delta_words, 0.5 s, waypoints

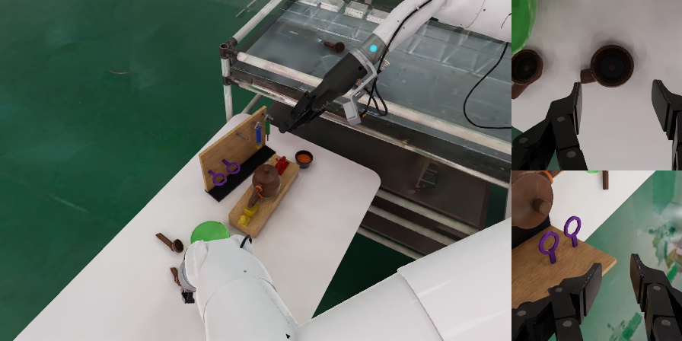R 80 628 617, -71 61 -34, -45 -77 -44, 23. L -181 859 310, -31 91 26, 3 29 -96, 51. Camera 928, 0 79 61, 100 0 0

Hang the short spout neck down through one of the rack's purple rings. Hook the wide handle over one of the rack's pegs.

R right 116 up 38 away 149 tipaway 26 ccw 7 tipright 10 open 1 L left 1 away 1 tipaway 0 open 1
